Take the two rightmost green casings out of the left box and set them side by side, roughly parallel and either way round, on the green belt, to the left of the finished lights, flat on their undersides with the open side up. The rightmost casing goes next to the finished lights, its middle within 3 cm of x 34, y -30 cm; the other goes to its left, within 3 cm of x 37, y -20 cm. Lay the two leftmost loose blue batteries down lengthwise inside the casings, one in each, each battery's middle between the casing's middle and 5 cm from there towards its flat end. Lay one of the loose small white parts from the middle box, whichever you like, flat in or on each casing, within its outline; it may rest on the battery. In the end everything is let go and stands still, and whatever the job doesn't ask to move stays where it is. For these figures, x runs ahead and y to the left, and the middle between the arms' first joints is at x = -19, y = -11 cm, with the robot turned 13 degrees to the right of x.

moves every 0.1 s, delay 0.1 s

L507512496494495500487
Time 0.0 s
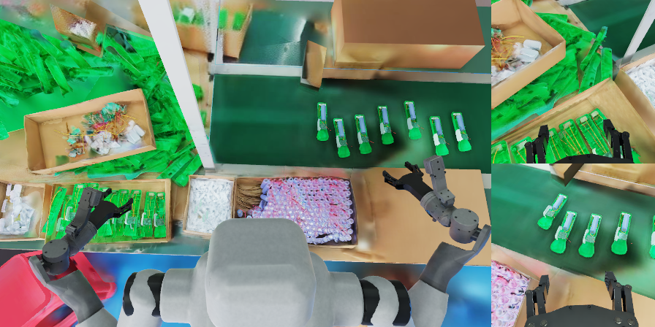C573 R612755326470557576593500537072e595735207 L397760306533559573591499460073e420731191

L514524493489491500487
L526536488484487498469e512495489
L530545486480484498476e514500493
L533547485480485497470
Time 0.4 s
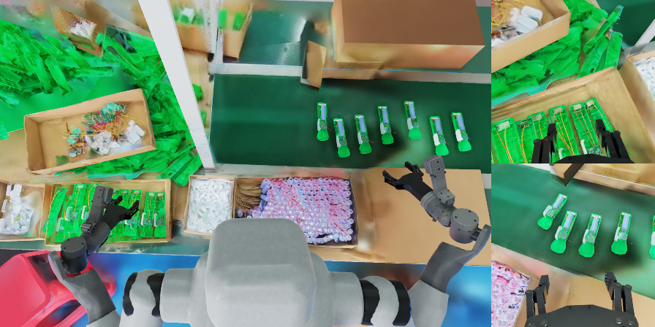C573 R612755326470557576593500537072e595735207 L402772302521572566597492477047e424731189

L532542489483484495481
L527535492486486495480
L523529495489489495489
L513515499495494497494
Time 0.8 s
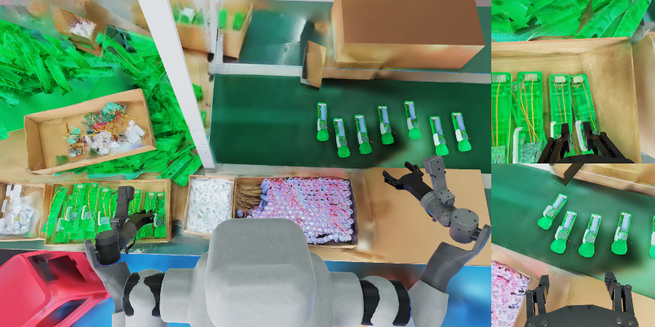C573 R612755326470557576593500537072e595735207 L412789297512586549599485502017e432735191

L506504501
hold
hold
hold
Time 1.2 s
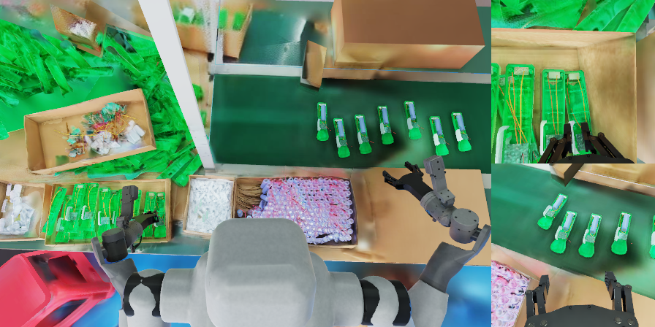C573 R612755326470557576593500537072e595735207 L415792297512587547598483506014e435737193

L502506500
L504512499
L504515498
L502515498
L501511499
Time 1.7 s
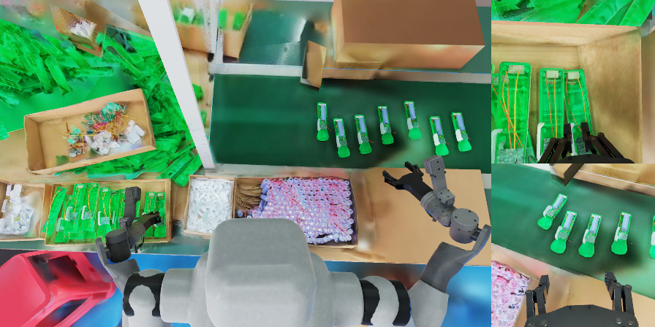C573 R612755326470557576593500537072e595735207 L415796297512587548598483506014e437738193

L501508499
L500507502e494498499
L499508503e492499500
L498506501
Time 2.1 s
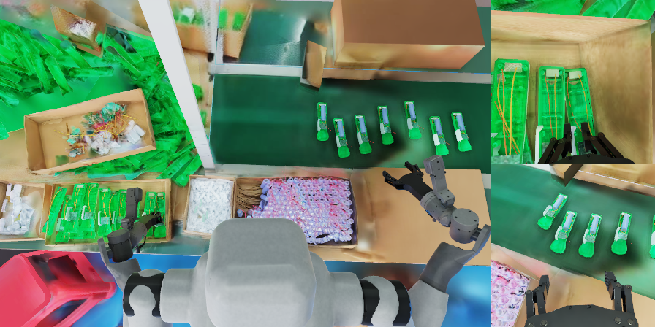C573 R612755326470557576593500537072e595735207 L415799297512587548598483506014e437738193

L499503500
hold
hold
L498504505
L496508511
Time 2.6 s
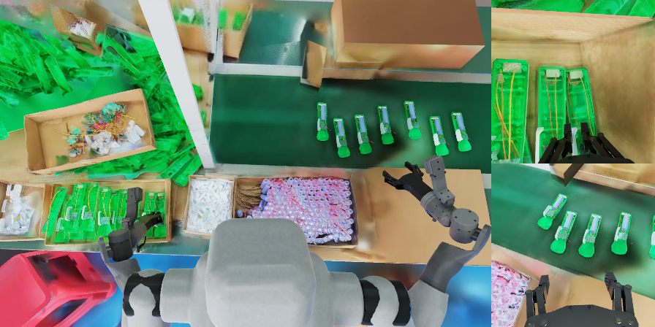C573 R612755326470557576593500537072e595735207 L415800298513587548598483506013e435738193

L497506509500500500488
L499502504500500500488
L501500501500500500495
hold
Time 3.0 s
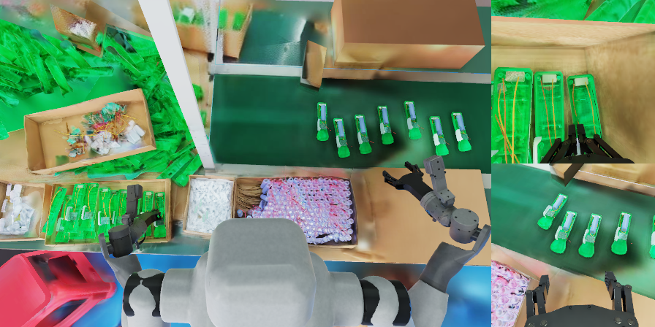C573 R612755326470557576593500537072e595735207 L414802300512587548598483506003e434739196

Le496498498
Le496498498
hold
hold
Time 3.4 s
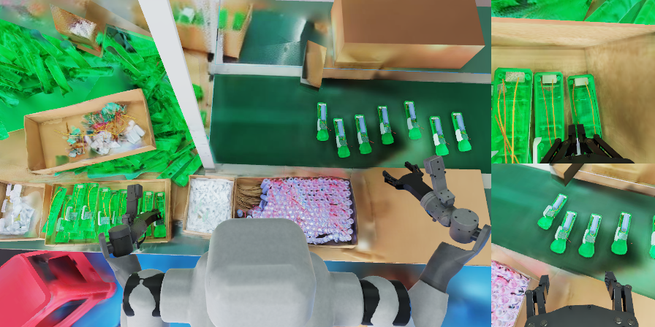C573 R612755326470557576593500537072e595735207 L414802300512587548598483506003e434739196

hold
hold
L500488500
L499477499
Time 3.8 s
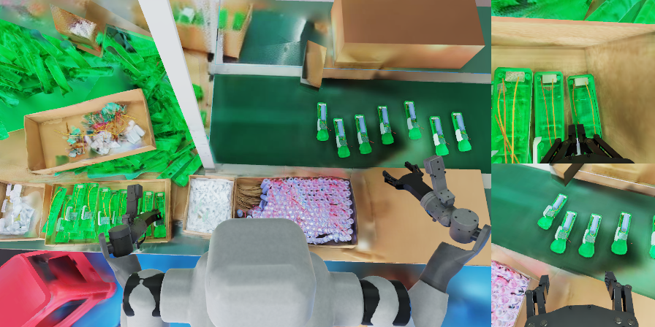C573 R612755326470557576593500537072e595735207 L414802300512587547598483506003e433739195

L496464500501501500499
L495457500501502500499
L497451501505509500499
L499448496506517500499e443452483
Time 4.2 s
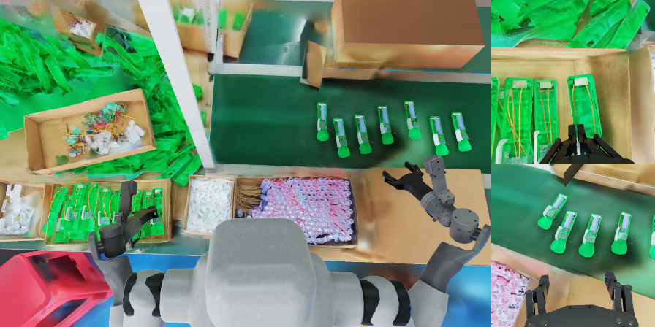C573 R612755326470557576593500537072e595735207 L415787300517585549598480502003e425734193

L500458498506516499499e453454486
L495476495504512501499
L498488497502506500499
L497497498
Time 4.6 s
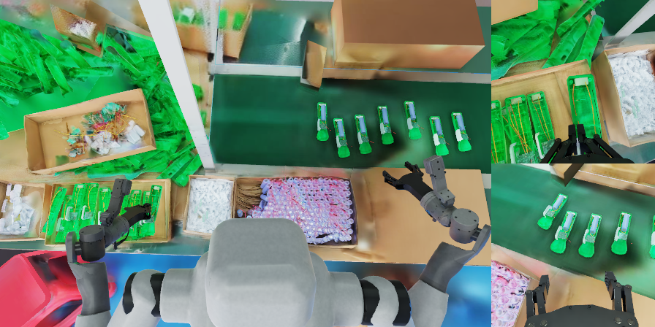C573 R612755326470557576593500537072e595735207 L416772300528581552596478481003e410720188

hold
hold
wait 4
L512500504501507501499
L525500508503514501499
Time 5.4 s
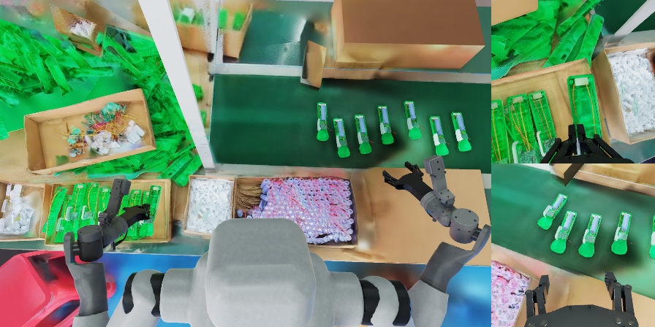C573 R612755326470557576593500537072e595735207 L416772300529581551596479479003e408718189

L542499513504522500499
L551500515504526500499
L558500517505526501499e462493541
L562501517505525501499e465497549
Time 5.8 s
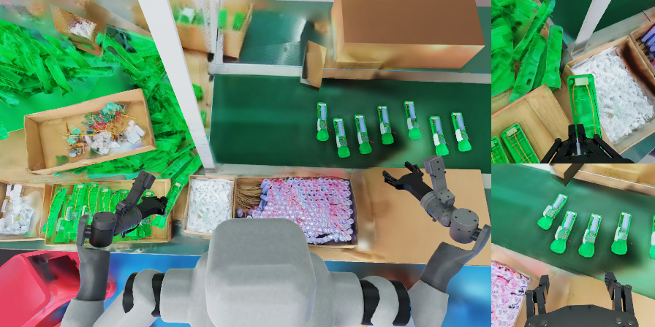C573 R612755326470557576593500537072e595735207 L433771306543578545585482450003e397716198

L566502515504519501499
L566503516503512502499
L569501516502505501499
L570500518503501500499
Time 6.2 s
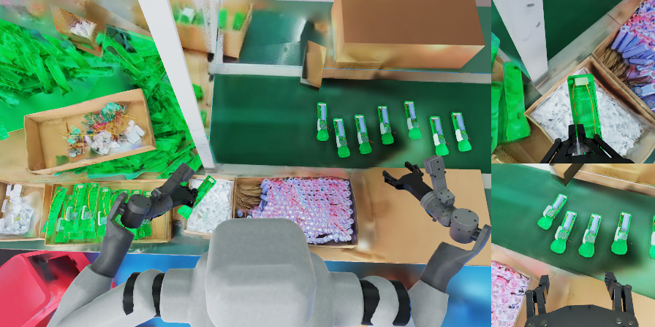C573 R612755326470557576593500537072e595735207 L458774312549578538573487433003e391722217

L571498524502496499499e541553547
L568498528500492498499e537539558
L564499535500490499499
L563502540498487500499e556531561
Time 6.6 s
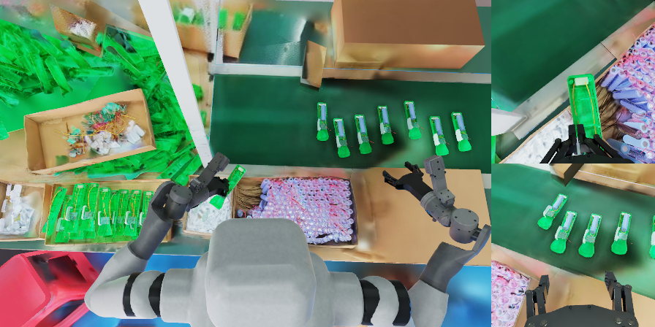C573 R612755326470557576593500537072e595735207 L483774322546578543578487439003e405740235

L564504547497485500499e574530557
L563505552496484501499e586524552
L555506554495485501499e580509549
L543509555494486502499
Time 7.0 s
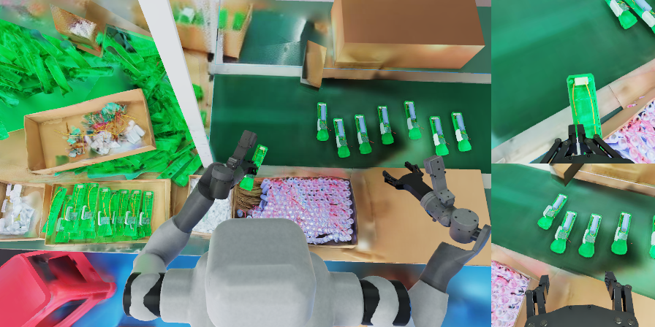C573 R612755326470557576593500537072e595735207 L504777340534581548590486459003e431749256

L532513558494487504499
L528515559493487504499
L521521555494489505499e531466554
L517525549495491504499e523461550
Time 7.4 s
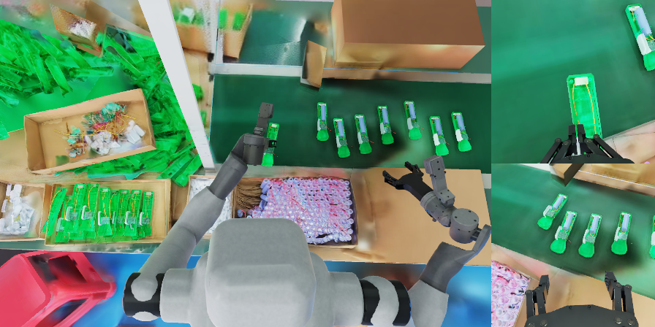C573 R612755326470557576593500537072e595735207 L517784363522587545597487478003e453743274

L506534536498494504499
L504539523499497503499
L500540512
L499533509e505487512
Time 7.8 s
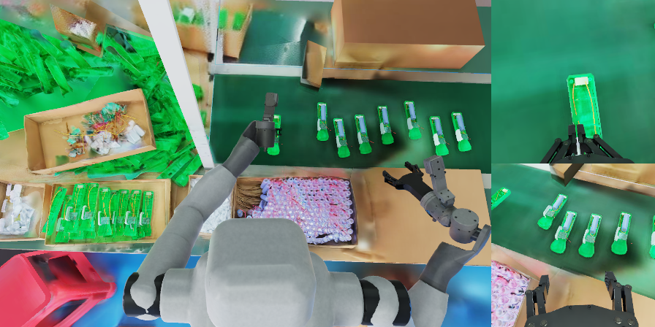C573 R612755326470557576593500537072e595735207 L520798376516589543598489486003e459733287

L499520505e500491509
L497508503
L499501502501501500514
L500500501501500500511
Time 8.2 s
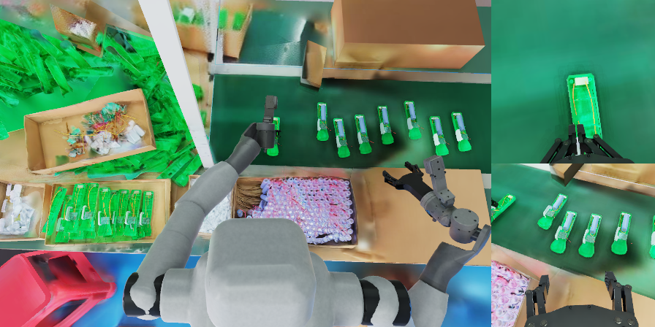C573 R612755326470557576593500537072e595735207 L520805377515589543598490486003e461729290

L499500501500500500508
hold
hold
hold
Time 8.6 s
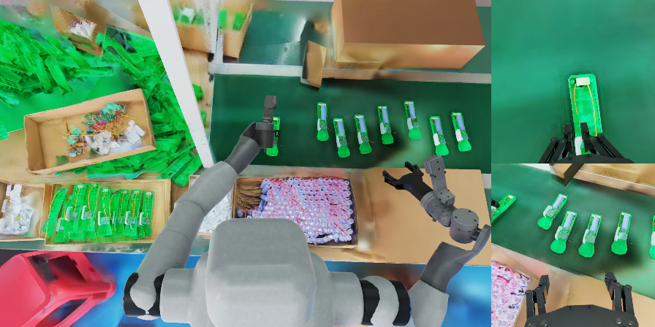C573 R612755326470557576593500537072e595735207 L520805378515589543598490486012e459730290

hold
L500485496
L500471492501501500500
L493461476504504497500
L484460461507508496500
L476465451507511495500e437527466
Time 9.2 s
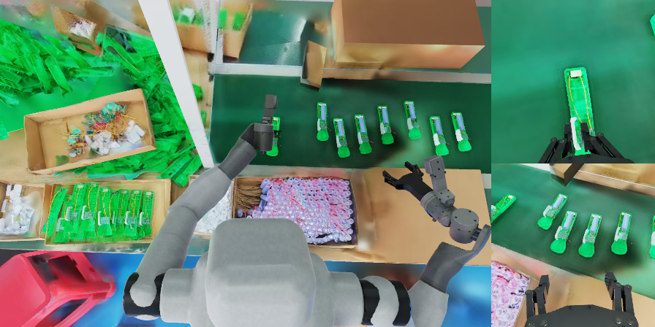C573 R612755326470557576593500537072e595735207 L518793371518587545598489481012e451735285

L474467448507512495500e436517468
L466476448507515498500
L464484446505517499500
L459491446504517501500
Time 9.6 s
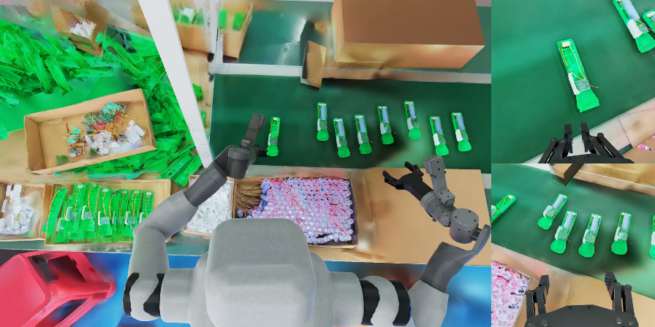C573 R612755326470557576593500537072e595735207 L507781350532581548591487462012e425741272

L458494447505518502500
L455496448504518502500e423455469
L453497448503517501500e427442468
L445497457502513501500
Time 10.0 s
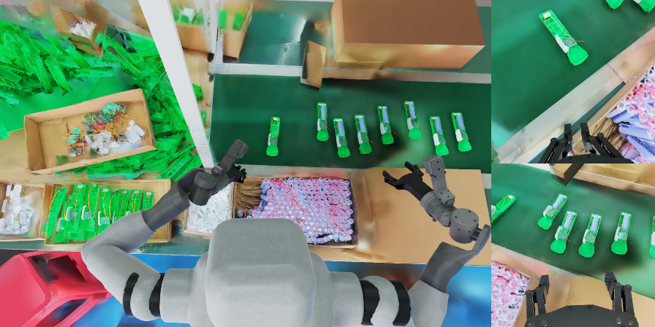C573 R612755326470557576593500537072e595735207 L490778329544578544578490439012e397728258

L442498462499509500500
L436497474499504500500
L433498479498501500500
L430498482498498500500
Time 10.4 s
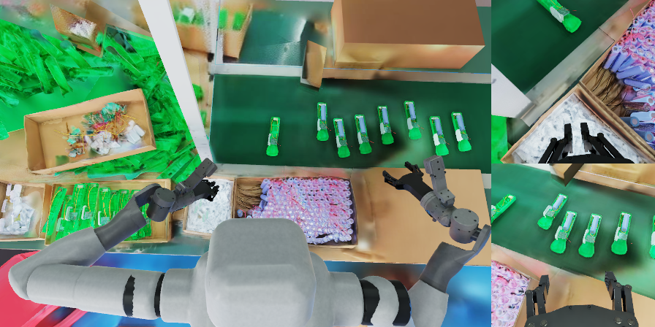C573 R612755326470557576593500537072e595735207 L468776316551577538571488430012e377696245

L430499483498496500500
L428502483499491502500
L428503483501487503500e516434501
L430504482503483503500e516450502
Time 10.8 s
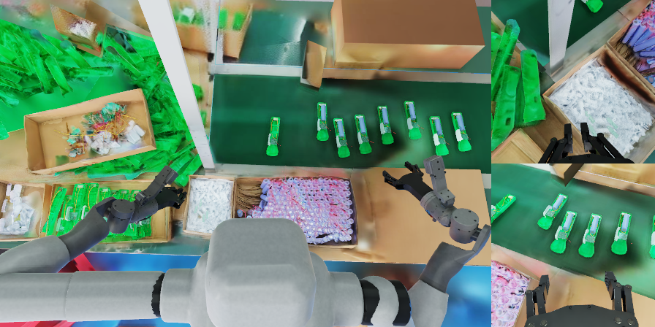C573 R612755326470557576593500537072e595735207 L441774310549576544577487437012e376664240

L431506480503480504500
L444514483500477506500
L457522487498475508500
L479528491496475507500
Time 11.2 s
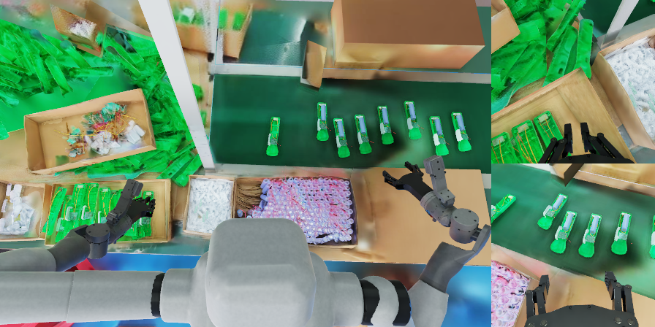C573 R612755326470557576593500537072e595735207 L415778305527577558593496463012e380653240

L491532492493475508500
L500529495493479506500
L503523498495483505500
L502512501498491503500
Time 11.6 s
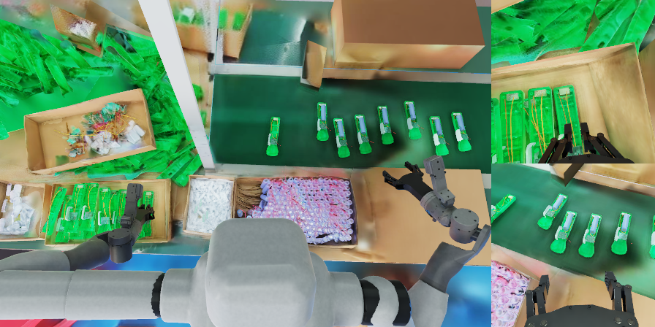C573 R612755326470557576593500537072e595735207 L409790302497583555600506497012e376665241

L504503502
hold
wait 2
L500507501
L500515500
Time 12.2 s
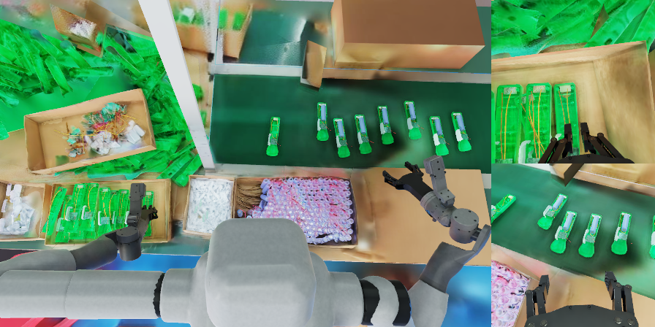C573 R612755326470557576593500537072e595735207 L410792302493584555600507502012e375672241

L500518499
L499518498
L500515498
L500514498
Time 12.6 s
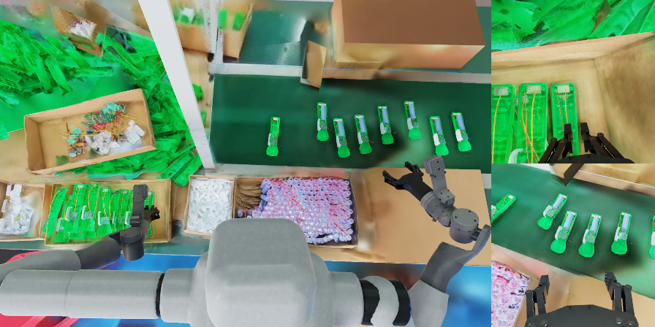C573 R612755326470557576593500537072e595735207 L410798303493583555600507502012e374678241

L499510498
L499507498
L500504499500499500488
L501502499500499499488
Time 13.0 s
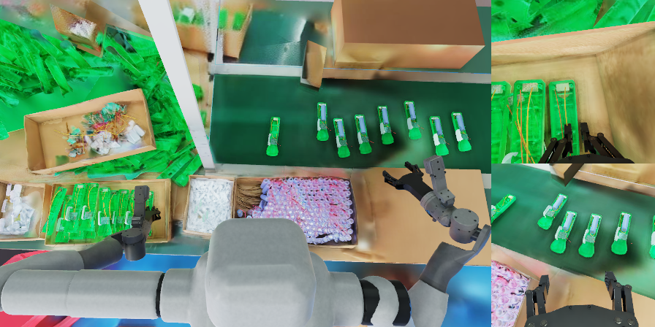C573 R612755326470557576593500537072e595735207 L410802303493583555600507502009e374682241

L500501498499500500495
L499501498
hold
hold
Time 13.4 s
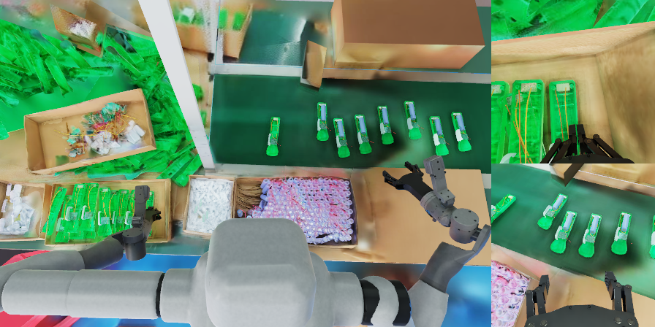C573 R612755326470557576593500537072e595735207 L410802303493583555600507502002e374682241

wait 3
L510491500500496492499
L520482502500493485499
L517463505502497489499
L510450505503501495499
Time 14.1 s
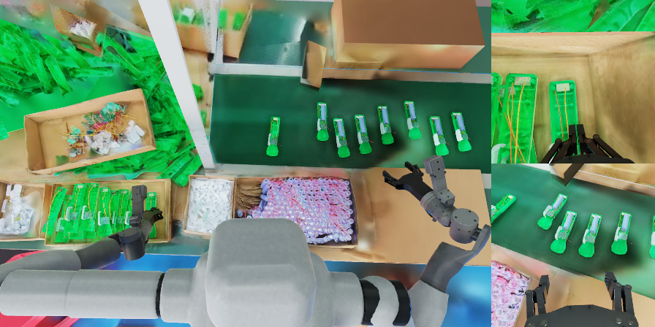C573 R612755326470557576593500537072e595735207 L414798301500585553599495509002e375675241

L504445501503512494499
L502445497502521490499
L493459495501518493499
L493472497502514495499
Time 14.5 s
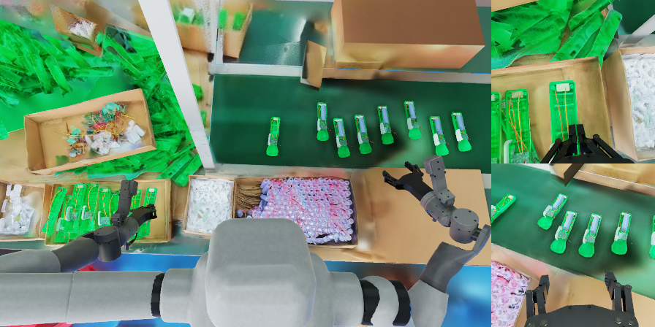C573 R612755326470557576593500537072e595735207 L417777300521583553598482490002e381650239

L496486500502507498499
L496495502
L501498502
L502498502
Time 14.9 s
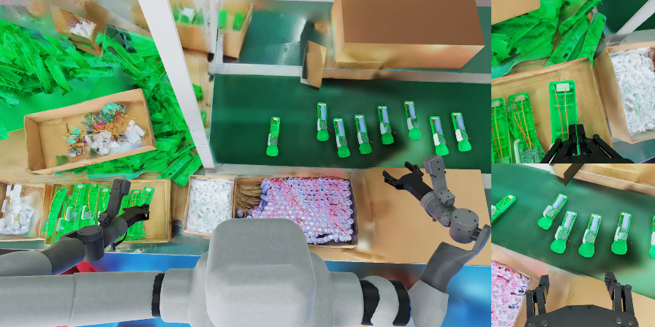C573 R612755326470557576593500537072e595735207 L415772299527581551596480481002e385643238

L502498503
L502498503
L501499502
hold
hold
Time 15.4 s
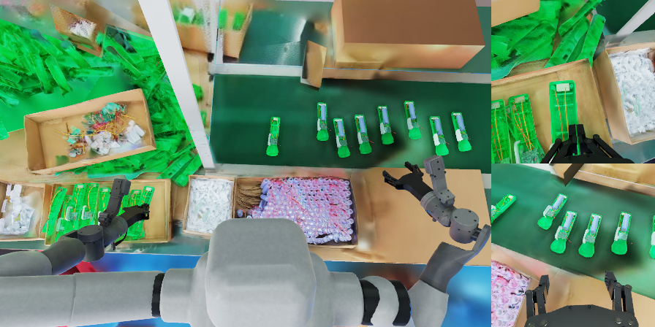C573 R612755326470557576593500537072e595735207 L415772300527581552596480481002e385643238

hold
L511499504501508499499
L521499507502515499499
L531500510503521500499
L539500512503526500499e487524499
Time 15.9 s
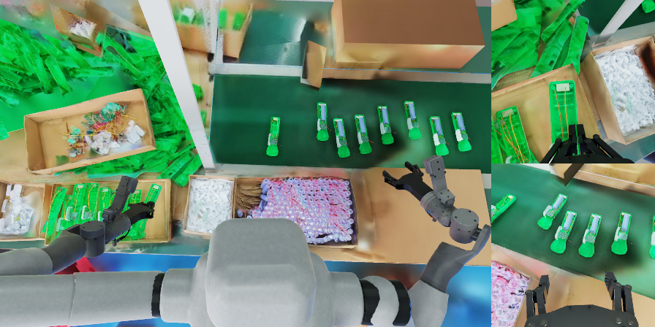C573 R612755326470557576593500537072e595735207 L422772301536580549592480466002e384646238

L544499515504528500499e484532499
L546497519506528500499
L556498520505526500499
L563500519504522500499
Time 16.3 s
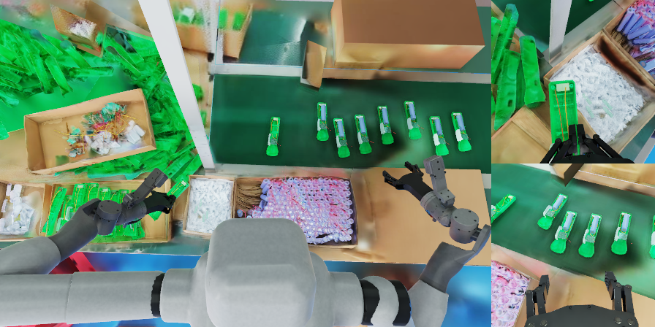C573 R612755326470557576593500537072e595735207 L440772306552578534570483431002e378660239

L569500519504512499499
L570501519504504499499
L572499520503496499499
L572497526502490498499
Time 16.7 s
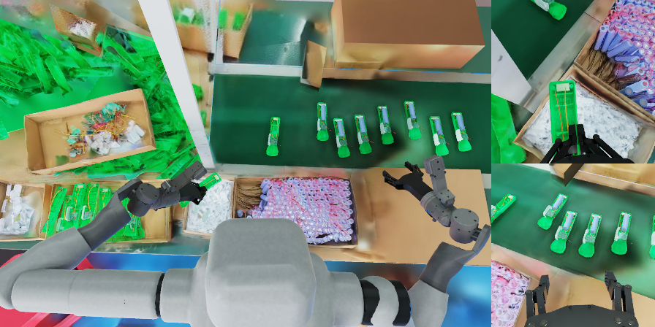C573 R612755326470557576593500537072e595735207 L466774314554579530561489421002e377695243

L570497530500485497499e561608523
L566499534498481497499e581598522
L560501541497478498499
L555503547497476499499
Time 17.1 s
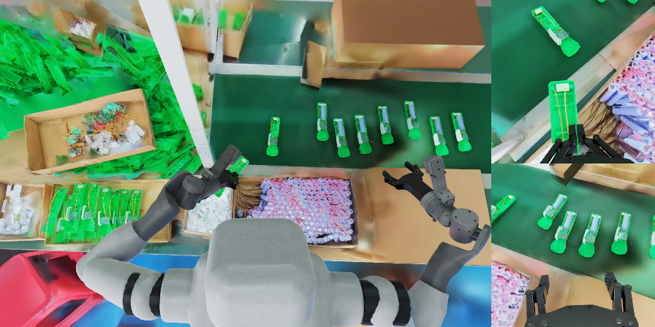C573 R612755326470557576593500537072e595735207 L491775328545579542578488439002e402735252

L542507554498476502499
L531511559498477505499e569505542
L515514563499480509499e548488551
L502516566499482512499
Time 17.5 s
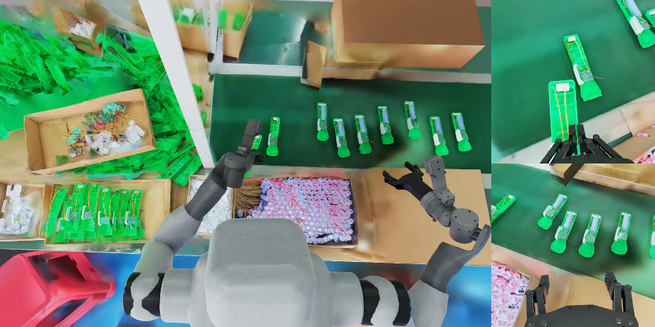C573 R612755326470557576593500537072e595735207 L505779351524582553595492470002e436747265

L497522561499484511499
L498527553499487509499
L498536537499492506499
L499542524499496504499
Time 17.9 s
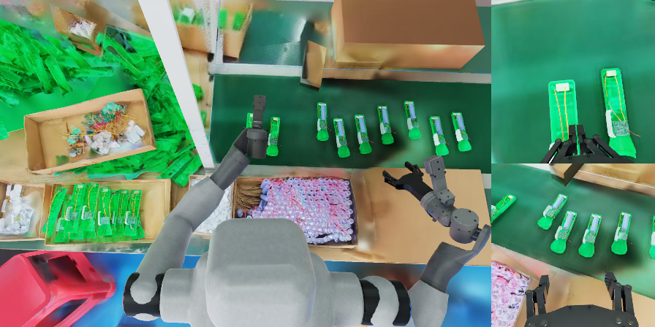C573 R612755326470557576593500537072e595735207 L505788375502584555599504491002e450739281

L497542513499499503499
L498536509e504490511
L498523504e500492508
L497510501
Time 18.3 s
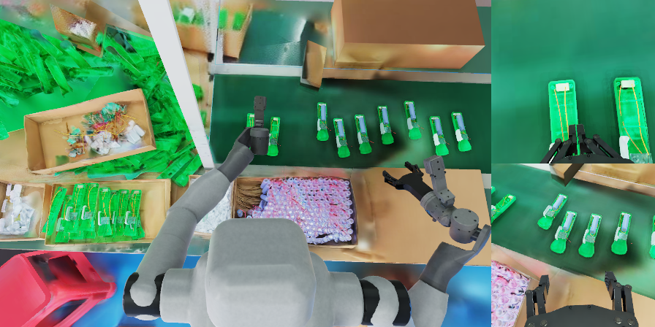C573 R612755326470557576593500537072e595735207 L505803380499584554600506493002e454735286

L499503500500500500514
L498502500500500500511
L498502500500500500508
hold
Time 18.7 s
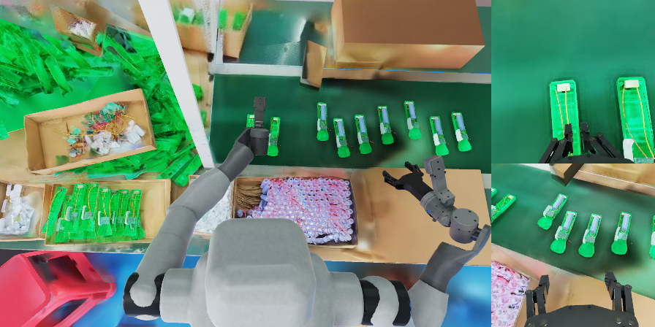C573 R612755326470557576593500537072e595735207 L504804381499584554600506493012e454734287

hold
hold
L500486495
L500472490
L502462472500507493500
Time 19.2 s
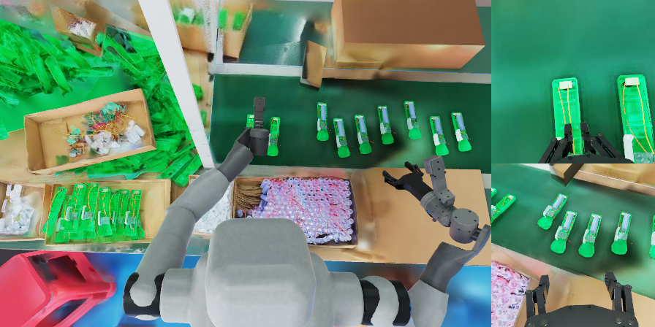C573 R612755326470557576593500537072e596735207 L504801379498584554599507493012e451735285

Re507492494 L502461455499513488500
R484503498494497500500e516486494 L493465445500515488500
R468507494487493498500 L492467443500516488500
R449506493482489498491 L482476441501518492500
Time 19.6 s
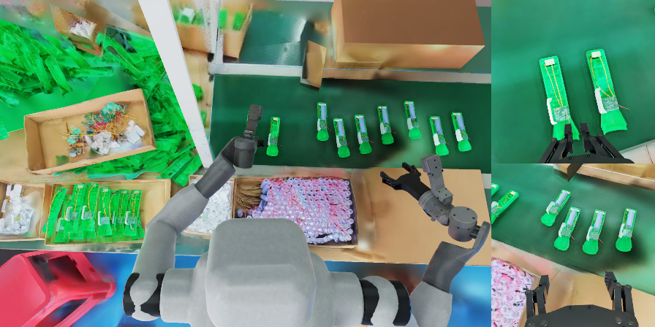C573 R609756326468562572592502539072e600731207 L504786361520583551596492475012e434741275

R437508491478486498491 L475481441503520496500e427487470
R432508491478484498488 L468490440504521500500e421472472
R433508491478484497492e541469544 L464493442505521502500
R434509490481485497490e547449550 L458496444503519501500
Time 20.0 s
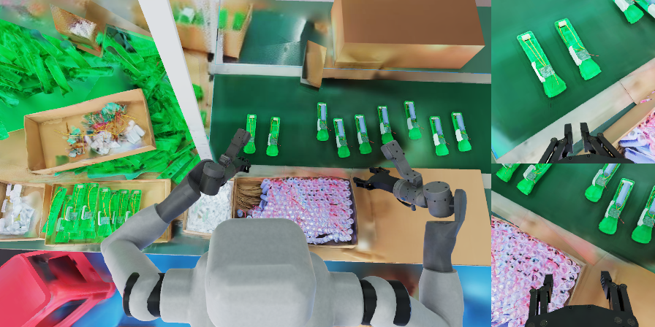C573 R584760321459581542584515552060e613722216 L494779337539580546585489448012e406735262

R439510489484484496493 L454496448502517501500
R440514484485483494491e533437565 L444497460501511501500
R441516482486482493494e519448571 L439496468499506499500
R443516481490482492492e506462569 L433497477498502500500
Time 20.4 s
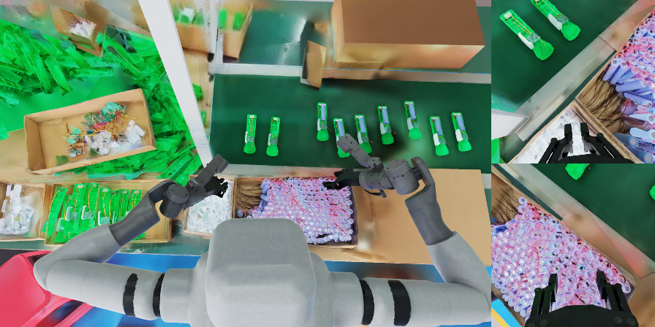C573 R559763318455587518572524565049e626706236 L475777319550577539572489431012e381708248

R440516480493480492494e497472570 L431498481497501500500
R438517478497478491493e489482569 L430497485499499500500
R435517477500476492495e482490568 L428497486
R437516476504475493493e477499560 L428495485501497502500e518426501
